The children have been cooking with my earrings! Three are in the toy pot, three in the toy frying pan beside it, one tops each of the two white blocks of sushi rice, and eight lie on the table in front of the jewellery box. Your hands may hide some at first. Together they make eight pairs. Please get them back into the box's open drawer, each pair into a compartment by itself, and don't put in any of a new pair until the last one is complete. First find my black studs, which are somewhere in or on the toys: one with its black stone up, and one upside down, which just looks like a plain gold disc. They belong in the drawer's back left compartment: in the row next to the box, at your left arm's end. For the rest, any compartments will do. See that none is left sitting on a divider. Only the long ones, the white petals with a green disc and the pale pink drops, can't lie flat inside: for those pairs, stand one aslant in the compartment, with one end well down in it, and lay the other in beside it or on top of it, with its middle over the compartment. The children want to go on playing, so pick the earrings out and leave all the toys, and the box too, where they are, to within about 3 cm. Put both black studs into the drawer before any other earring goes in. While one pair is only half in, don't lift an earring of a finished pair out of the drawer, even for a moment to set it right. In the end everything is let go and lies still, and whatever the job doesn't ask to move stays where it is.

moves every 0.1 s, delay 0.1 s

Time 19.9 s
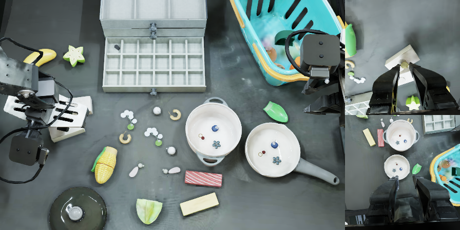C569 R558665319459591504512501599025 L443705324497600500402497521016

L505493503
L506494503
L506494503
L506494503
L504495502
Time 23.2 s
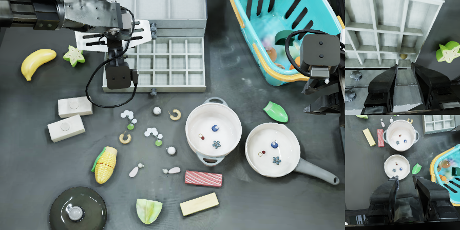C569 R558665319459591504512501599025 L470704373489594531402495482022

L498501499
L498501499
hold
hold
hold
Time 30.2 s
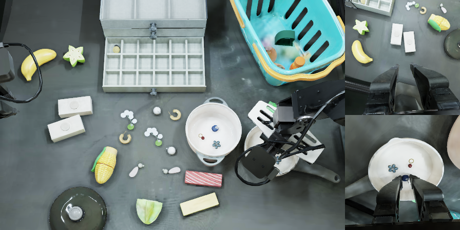C569 R557716316501600502426500567012 L428682325545588514530500405021

R498483502
R497475502
R497474501500501500490
R498476501
R497485502
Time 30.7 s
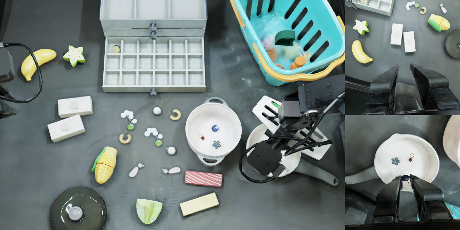C569 R559709316503600502426501567012 L428682325545588514530500405021

R496492502
R495496501
R495496501
R494496502
R497497501
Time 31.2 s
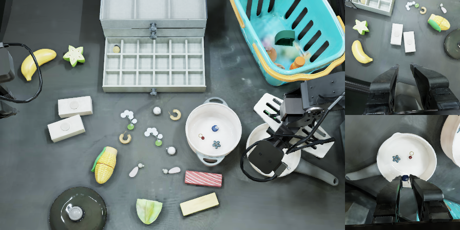C569 R558706316503600502426501567012 L428682325545588514530500405021

R498499501
hold
hold
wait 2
R499490502
R497481503
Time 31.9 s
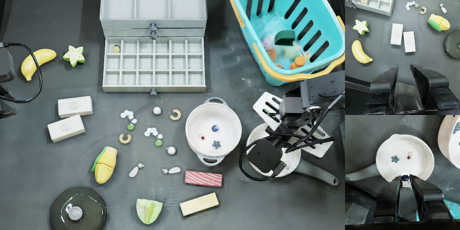C569 R558706316502600502427501568012 L428682325545588514530500405021

R484477516500503500490
R471477529500505500490
R459486542500513499490
R452495548500520499490
R449500551500529499490
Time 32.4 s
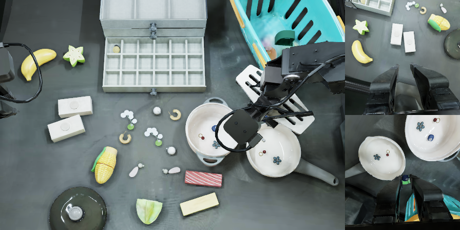C569 R546697327502600501435500576012 L428682325545588514530500405021

R448500552500535499490
R448500552500536500490
R448500552500535500490
R449502551500528500490
R450503550500520500490
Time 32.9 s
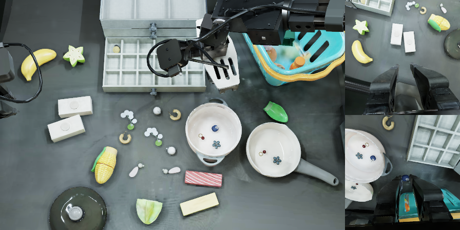C569 R524698350504600500484500599012 L428682325545588514530500405021

R459509540500512500490
R467515531500507500490
R481518518500503501490
R490518507
R496509502
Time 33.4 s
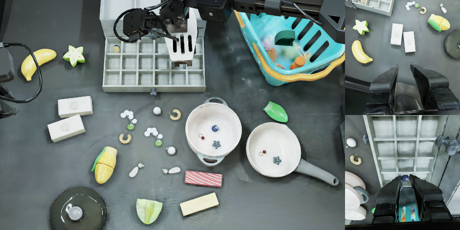C569 R510705364505600499500501600012 L428682325545588514530500405021

R497502500
hold
R500498499
R500498499
R499497499
R500497499
R500497499
R500497499
R500497499
R500498499
R500498499
R500498500
hold
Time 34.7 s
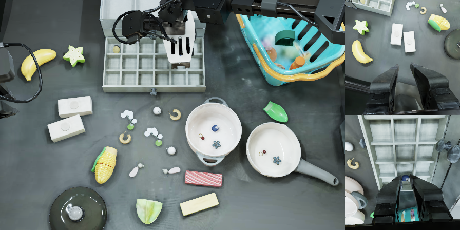C569 R509707364504600499500501600012 L428682325545588514530500405021

hold
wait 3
R499506500
R499511500
R500513500
R500515499
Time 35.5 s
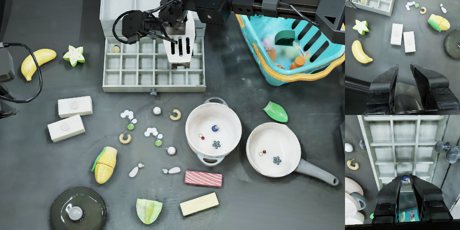C569 R508707364502600500500500600012 L428682325545588514530500405021

R501514499
R502511499
R502510500499500498514
R502510499499500498505
R502510499
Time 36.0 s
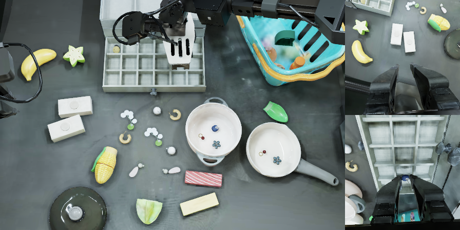C569 R508709365502600500500500600017 L428682325545588514530500405021

R502509499
R502507499
R501504500
R501502500
hold
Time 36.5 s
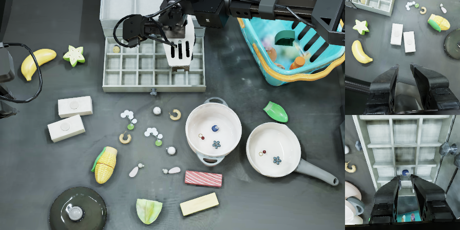C569 R508711364503600500500500600017 L428682325545588514530500405021

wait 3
R499488501501500500500
R497475501501500502500
R502465492502494501500
R506457482503489501500
R512465468505476499500
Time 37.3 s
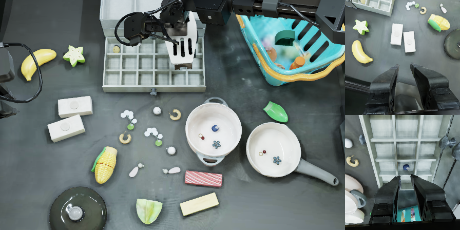C569 R511706363505600500497500600017 L428682325545588514530500405021

R516478456506466497500
R515487455506460495505
R514491461507460495506
R515494465506460494506
R515494465506461493500
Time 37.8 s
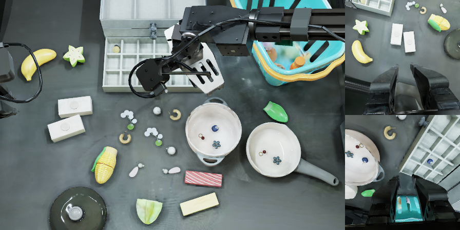C569 R517699348510599511447496584023 L428682325545588514530500405021

R518496459505464493500
R520499453504467493500
R518507458503477495500
R515514465502486497500
R509517481501493499500
